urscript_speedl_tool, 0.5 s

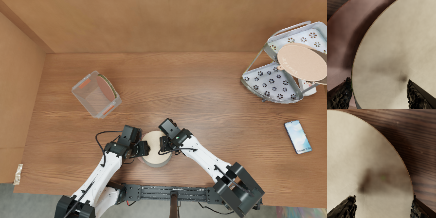R -39 896 68, -33 94 -6, 93 34 12, 52. L -155 898 47, 31 95 4, 94 -31 15, 55. Camera 945, -6 96 27, 100 6 0

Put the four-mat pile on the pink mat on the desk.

speedl(in_tool([0.011, -0.010, 0.050, -0.06, 0.01, -0.01]), a=5) # right
rq_move(114) # right
speedl(in_tool([0.011, -0.074, 0.007, 0.06, 0.02, -0.11]), a=5) # left
rq_move(106) # left
